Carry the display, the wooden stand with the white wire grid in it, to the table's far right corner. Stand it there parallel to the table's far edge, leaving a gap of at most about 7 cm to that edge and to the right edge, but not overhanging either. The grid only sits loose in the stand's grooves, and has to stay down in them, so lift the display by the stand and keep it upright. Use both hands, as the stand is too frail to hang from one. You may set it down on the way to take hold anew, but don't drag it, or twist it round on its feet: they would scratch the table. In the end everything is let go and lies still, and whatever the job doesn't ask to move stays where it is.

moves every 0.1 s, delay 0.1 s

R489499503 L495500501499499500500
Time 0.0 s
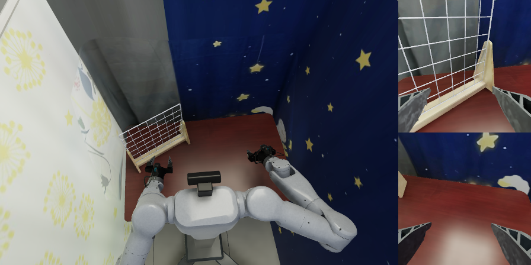C561 R570796396474558577595501531079e615731280 L444800386506531595600499494080e425767249

R479499505501498500500 L491500501498497499500
R467498507501496501500 L486499502497495499500
R464498508501497501500 L485498503496494499500
R464497508501496500500 L486496503497495499500
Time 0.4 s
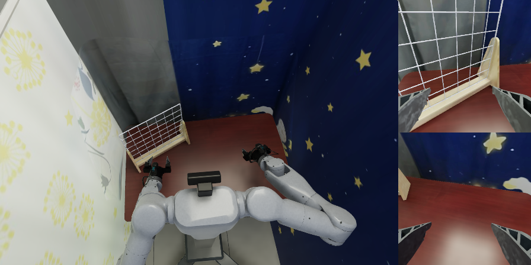C561 R562796398473558577595501532079e617730286 L440801386501536593600498500080e425767249

R463498508501495500500 L486496503497495499500
R462498509501496500500 L484497502496494499500
R461498508501495500500 L484496502496494499500
R460498508501495499495 L484495502496494499495
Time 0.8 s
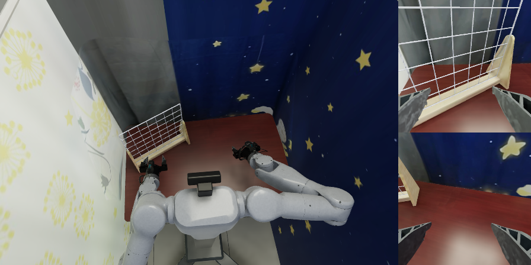C561 R548795401470556577594502535079e619726304 L434801386495542591600496508080e427769250

R461500508501495499495 L484495502496494499495
R459500507501494499500 L485495502496494499500
R462502508501495499493 L485495501496493499492
R461501509501495499493 L484495501496493499492
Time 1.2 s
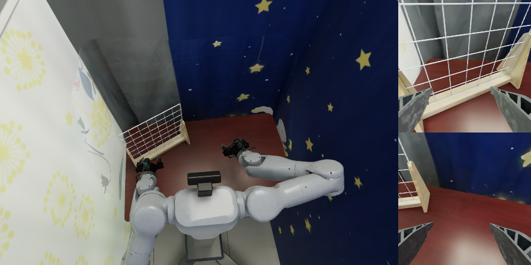C561 R533794405467555577592502539073e615718327 L428801386487549586598496517074e429772252

R462502508500495499500 L485495501496494499500
R461501509501495500492 L484494501496493499492
R462502510501496500492 L484494501496493499493
R463503509501496500495 L485494501497494498500
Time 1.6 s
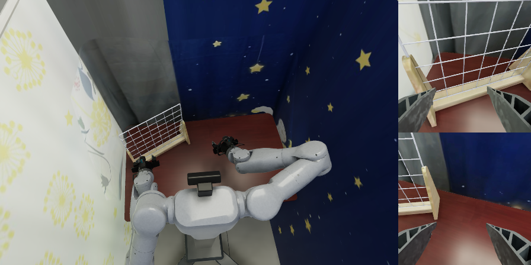C561 R519794409463554576590501543063e606715345 L421800385480556581596496527064e432776256

R462502510501496500493 L485494501496493498493e500509514
R463502511501496500493 L484494500496493499493e497509516
R463502511501496500500 L485492501496494500495
R464503512501497500500 L484494500495493499495
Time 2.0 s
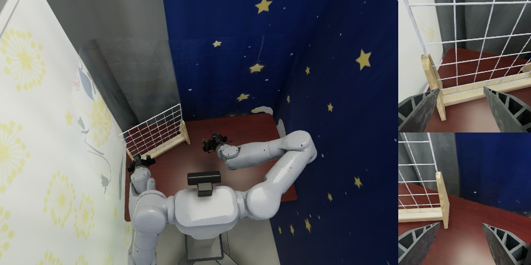C561 R505795414460553575588501547055e595716357 L415799384474562574593497536056e433780262

R464504513501497500500 L485493501496493498495e493507518
R464504513501497501500 L485494500496493499500e477500514
R468505513501497501500 L485494499496494501500
R473506512501497500500 L488495500497496500500
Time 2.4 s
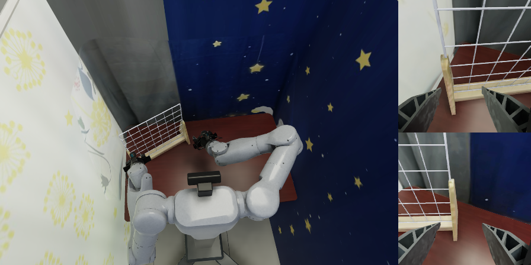C561 R491796419457551574586500550055e584719365 L409798383468568566589498546052e431783269

R479506511 L490496500497497499500e483498509
R483504508501498500500 L490496500498497500500e485497508
R486503506 L492496501499497501500
R490504506 L495498500499497500500
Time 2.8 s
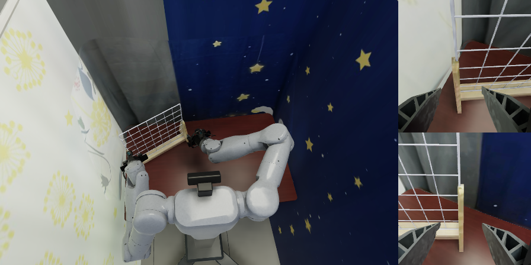C561 R483798423455550574585500553055e577721368 L405797383465571561586499550052e425782272

R492504506 L497499500e484494503
R495504505 L498499500499499500500e476489500
R495503504500499500500 L496500498497499501500
R496503504 L497499500
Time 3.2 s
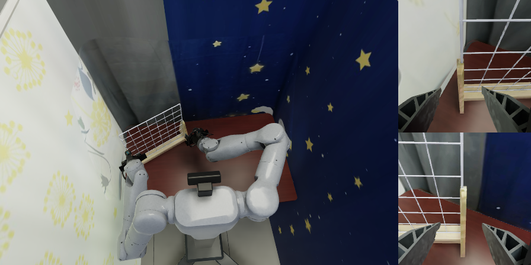C561 R481799425454550573585500553055e575722369 L404796382464572559585499553052e420780273

R496502504 L497498501e480489500
R496502504 L497499500499499500500e474484499
R496502503 L496500498
R498501501
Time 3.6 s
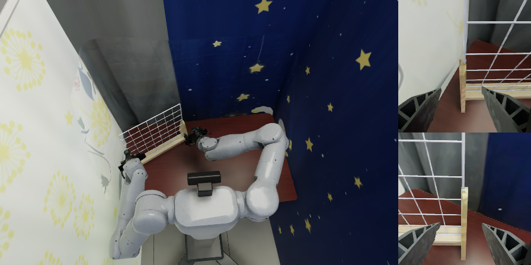C561 R479800427454550573584499554055e573723370 L403796382464573558584500554052e415777274

Le493495499
Le494495499
hold
hold
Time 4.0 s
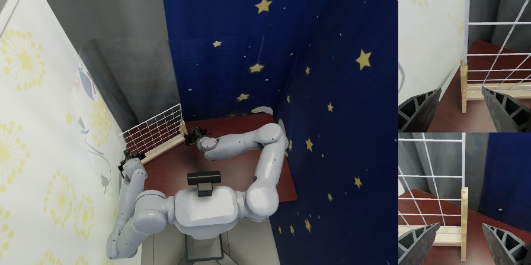C561 R479800427454550573584499554055e573724370 L402796382463573557584500554052e413776274

hold
R496505507 L499507505501500501500
R494510514500499501500 L498514509502499501500
R490515521 L495521513503499502500e485488499
R487518525 L491523517505500503500e482487500
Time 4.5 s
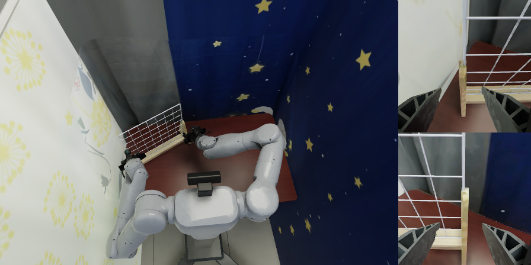C561 R477803431453550573584500554055e570726371 L401799385462571559584499555052e412776274

R484518524500500500484 L488524516502501503487
R485517522500500500484 L489523515500500501487
R490511514500500500491 L493511511500500500492
R493507510500500500492 L495507509500500500492
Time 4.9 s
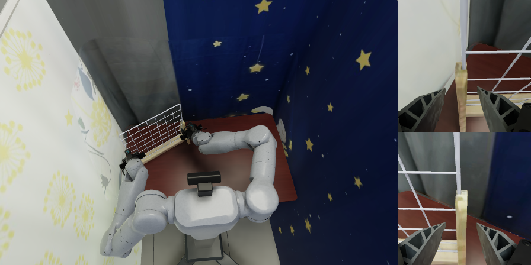C561 R472809440453550573584500554040e563731372 L398808391460568561584500554040e408773275

R493507510500500500493 L494507510500500500493
R496505507500500500464 L495504507500500500464
R498502502500500500467 L498499503501500501467
R500500500500500500482 L500498501501500501481
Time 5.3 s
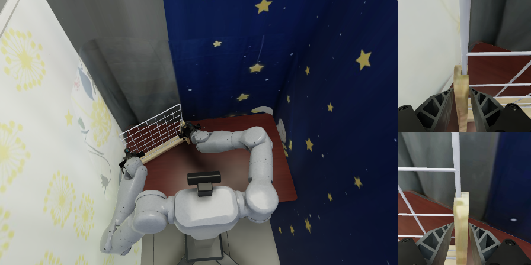C561 R470811443453550573584500554015e560733372 L396811394461569561584500554016e407773278

R499500499500500500489 L500498501501500500490
R499500499500500500489 L499499501501499500489
R499500499500500500489 L499499501500499500489
R499497499 L500496501
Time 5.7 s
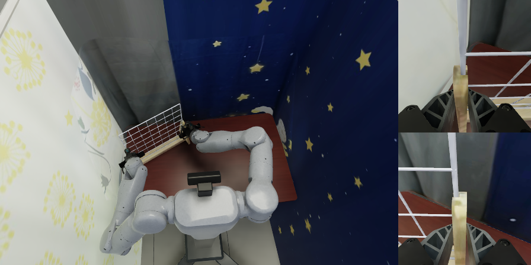C561 R470811443453550573584500554012e560733372 L396811394460568561584500554012e407773278

R499495499 L500493501
R499489500 L499488501
R499483501 L499483502
R499479502 L499479503
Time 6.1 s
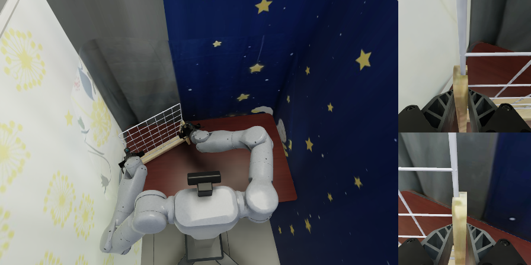C561 R470810443453551572584500554012e560732372 L396809393460569560584501555012e407774278

R499479501 L499479502
R499486501 L499485502
R499492501 L499492502e496496501
R499497501 L500496502e496496500
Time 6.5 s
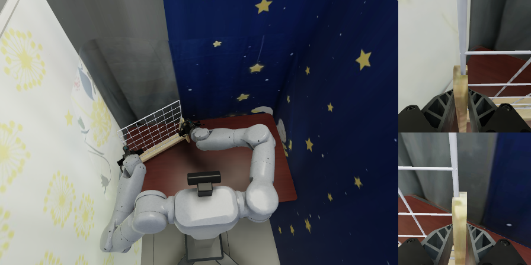C561 R470804443453550573584500554012e562729373 L396803394460569560584500555012e407774279

R499497501 L499497502
R499497501 L499497501
R499497501 L500497501
R499498500 L500498501
hold
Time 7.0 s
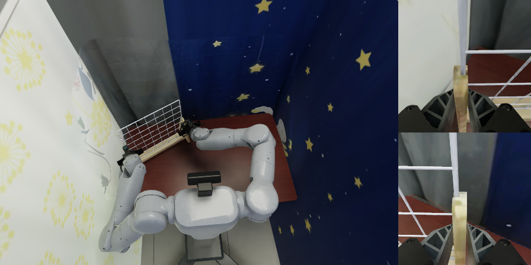C561 R470804443453550573584500554012e562729372 L396803394460569561584500555012e406773280

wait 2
R507500501 L506500503
R515501502500501500490 L513501506500501500490
R526501503500502500490 L523501510500503500490
R534502504500503500490 L530501512500503500490
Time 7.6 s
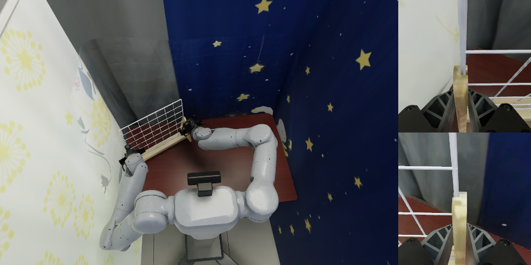C561 R474803444454550573585500553012e565728372 L399803396460568561584501554013e406774282

R523501503 L521501508
R524501503500502500490 L521501509500503499490
R531501503500503500490 L527501511500503499490e504506517
R531502503 L527501511499503499490
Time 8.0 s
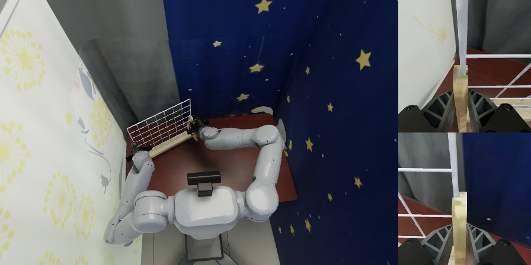C561 R485803445456550575587501550012e572727370 L408802400462568563586500551013e409777287

R532501504500503500490 L528501512500503500490
R535501504500503500490 L531501514500504500490
R532502503 L529502511499504499490
R532501504500503500490 L528501512500503499490
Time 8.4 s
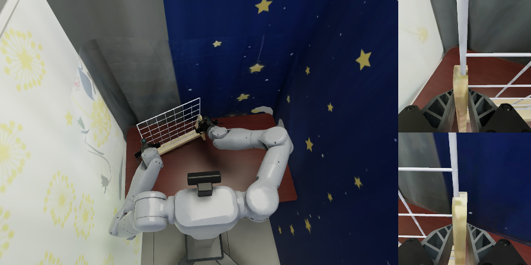C561 R498804447459550577588501547012e580726367 L420802404465568564588501548013e412780294

R535501504500504500490 L531501513500503500490
R532502503499503499490 L528502512500503500490
R532501503499503499490 L529501512500504499490
R535501504500503500490 L531501513499504499490
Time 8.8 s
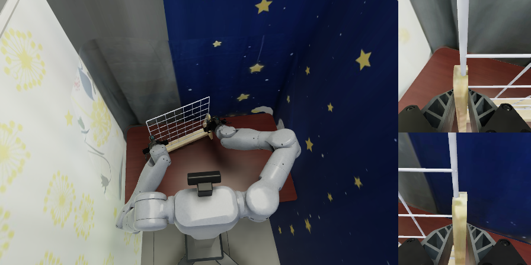C561 R510804449463550578590501543012e587725363 L430803409467568566590500544013e417783301

R532502503 L528501512499503500490
R533501503500503500490 L529501513500503500490
R535501504500504500490 L532501514500504500490
R531501503500503500490 L529501511500504500490e522506513
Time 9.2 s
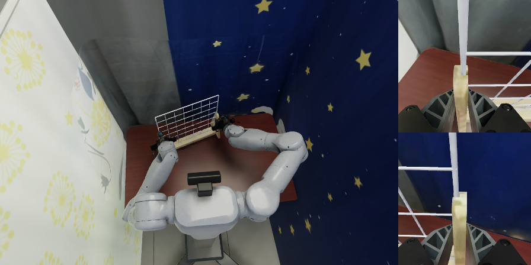C561 R523804451465550580592501539012e593724359 L441802415470568567591500541013e423785308

R532501504500503500490 L530501512500503500490e524506513
R536502504499503499490 L533502513499503499490
R532502503499503499490 L530501512499504499490
R532501504500503500490 L530500512500504500490
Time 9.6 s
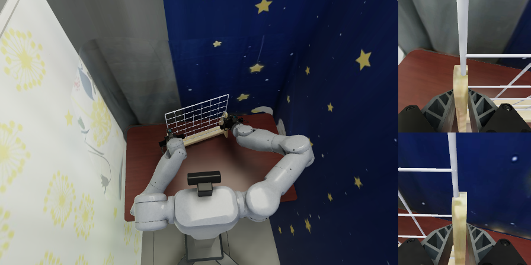C561 R535804452469550581593501535012e598724355 L453803420473568568593501537013e431786314

R536501504500503500490 L533501513500504500490
R533502503500503500490 L531501512499504499490
R533501504500503499490 L531501512499504499490e525500512
R536501504500503499490 L534501513500504500490e527500512
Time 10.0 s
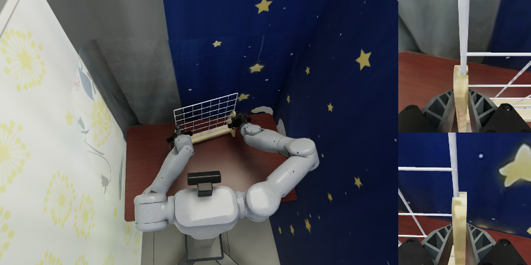C561 R548804454472550582595501532012e602723351 L464802425476568569594501533013e438786320

R533502503500503500490 L531502511499503499490
R533502503500504500490 L531501512499503500490
R536501504500504500490 L534501513500504500490
R533502503500503500490 L532501511500504500490
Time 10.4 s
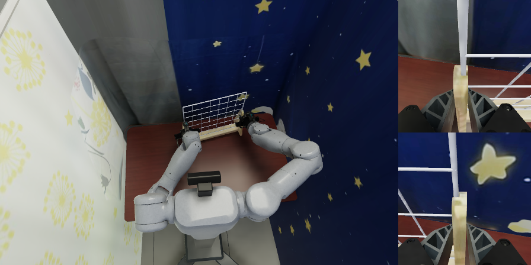C561 R560803456475550583596501528012e604723347 L475803430478568570596501529013e446785325

R533502503499503499490 L531501511499504500490e523495510
R536502503499504499490 L534501513499504500490e526494511
R532502503500503500490 L531501511499503499490
R533502503500503500490 L531500511500503499490
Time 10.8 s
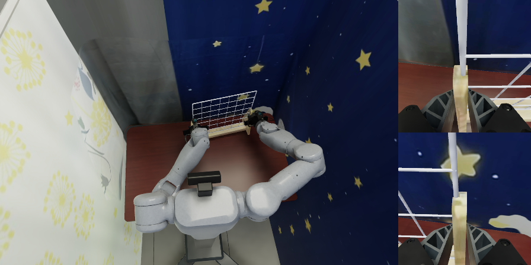C561 R573804457479550584597501524012e606723345 L487803435481568571597501525013e454783331

R536502503500504500490 L534500513500504500490
R532502502499504500490 L531500512500504500490
R533502503499503500490 L531500512500504500490
R535501504500503500490 L534500513500504500490
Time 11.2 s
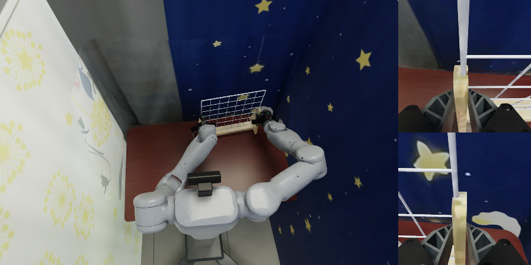C561 R586804459482550585598501520012e608724343 L499803440485568571598500521013e461779336

R532501503500503499490 L531499511500503500490
R532502503500504499490 L531500511499503500490
R534503503500504500490 L533501512499504500490
R531503503500503500490 L529501511500504501490
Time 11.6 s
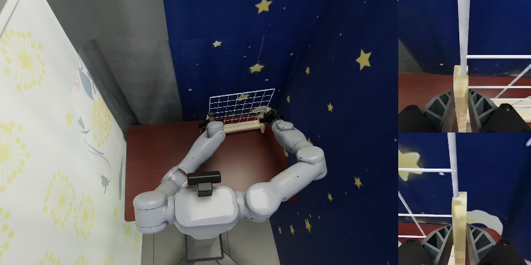C561 R598804460486550585599501516012e608725343 L511803446488569572599500517013e467773341

R525505503 L524503509
R521507502500502499490 L520505507500502501490
R518508501 L518505506
R512506501500501500490 L512504504
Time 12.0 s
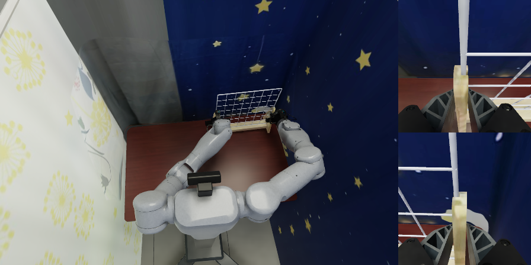C561 R608806462489550586599501513012e607727344 L520805450490568572599500514013e473767345

R508507501 L507506502e500493507
R504509500 L505508501e496495506
R502510500 L502507501500502501490
R501508500 L502506500
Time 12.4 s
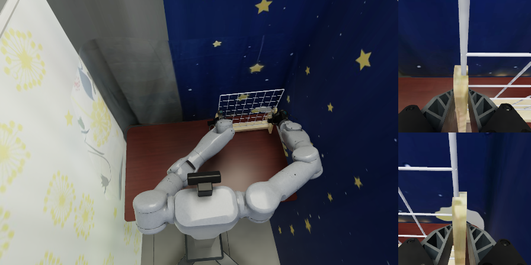C561 R611808462489550586599501512012e605729345 L523807451490568572599500513013e474764348

R501507500 L501506500
R502507499 L502506499
R501507499 L502506499
R501507499 L502506499
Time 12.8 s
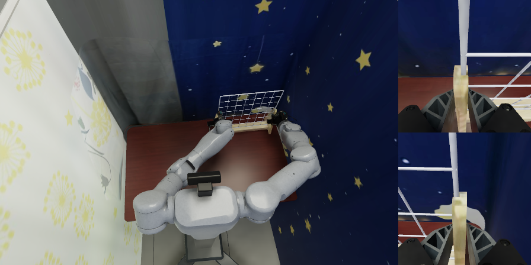C561 R611810462489550586599501512012e604731346 L523809451491568572599500512012e474764348

R501505500 L501505499e496497504
R501503499 L501503499e496497504
R500503499
R500503499
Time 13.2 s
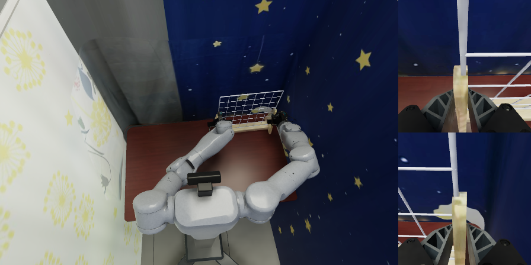C561 R611811463489549586599501512012e604732347 L523810451491568572599500512012e473763349

R500503498
R500503498
R500503499
R500503499
R500502499
R500502499499501500519 L501500499500500500527
R500502498499501500519 L501500499500500500527
R501501499499500500514 L500501499500500500521
R505498501 L500501499500500500505
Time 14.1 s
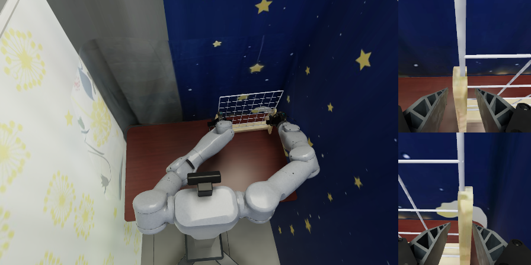C561 R609812462488550586599502512028e604732347 L523810451491568573599501512036e473763349

R504498501
hold
hold
R502495492 L501495493
R502490484 L501488487
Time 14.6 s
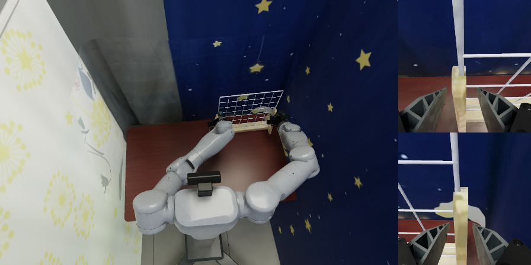C561 R610812462489550586599501512029e605731346 L523810450491568573599501512038e472764348

R504484476 L503482480500505499500
R504479471 L502478476499509499500
R498478470 L495477476500512499500
R491478472 L491476477500515499500
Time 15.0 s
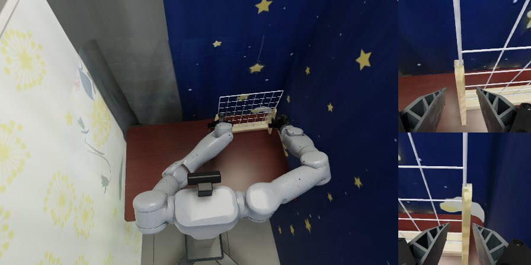C561 R610806452489551585599500513029e611726337 L524802442497569573600501503038e467769346

R490484483 L488485486500511500500
R493490492 L490492494501505500500
R495495496 L493497497500503500500
R495496497 L495497497500503499500e484497505
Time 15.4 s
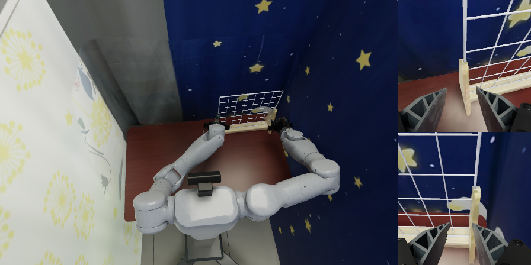C561 R607801445489550586599501512029e616723327 L520796437507568573599501490038e457773343

R496496498 L495497498500503499500e484496506
R496496498 L493495500
R496496498 L495496499500502501500
R496497498 L497497498500503500500
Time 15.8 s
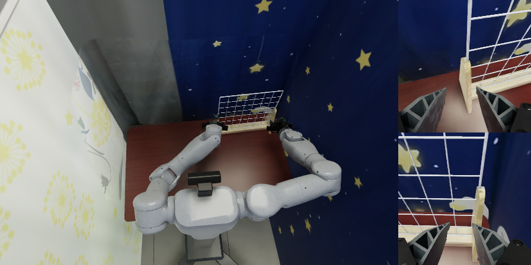C561 R605801444489551585599501512029e616722326 L519795436510568572599500486038e452773344

R498497499 L497498500e491496504
R500498500 Le494496505
R501498501 L499498502
R501498501
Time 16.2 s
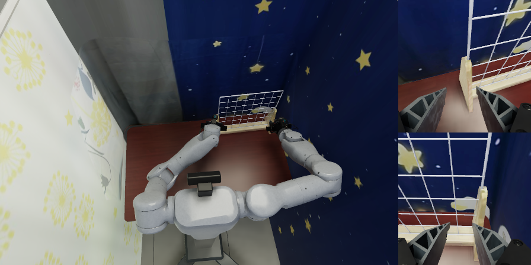C561 R604800444489551586599501512029e617722325 L518795435512569572599500484038e449772345

hold
hold
hold
hold
hold
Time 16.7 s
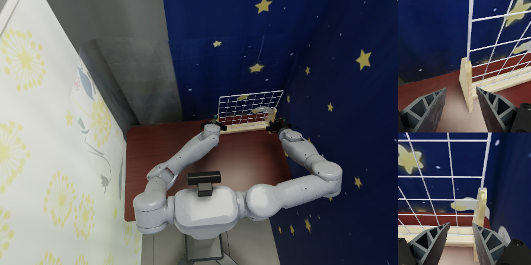C561 R604800444489550586599501512029e617722325 L518795435512568572599500484038e449772345

hold
hold
hold
hold
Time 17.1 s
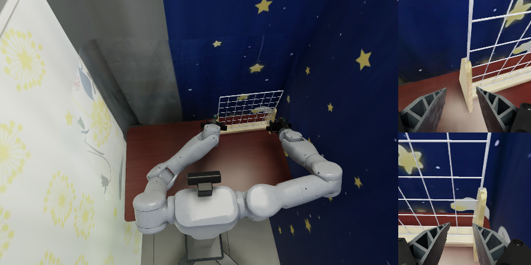C561 R604800444489550586599501512029e617722325 L518794436512568572599500484038e449772345

hold
hold
hold
hold
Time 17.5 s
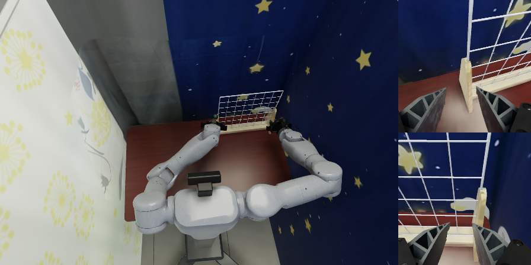C561 R604800444489550586599501512029e617722325 L518794435512568572599500484038e449772345

hold
hold
hold
hold
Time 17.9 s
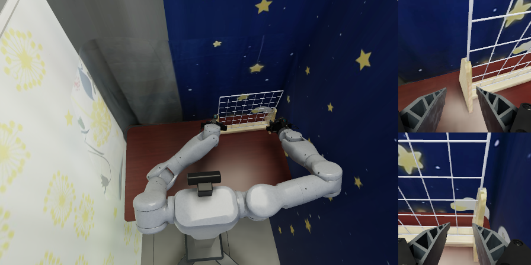C561 R604800444489550586599501512029e617722325 L518794435512568572599500484038e449772345

done
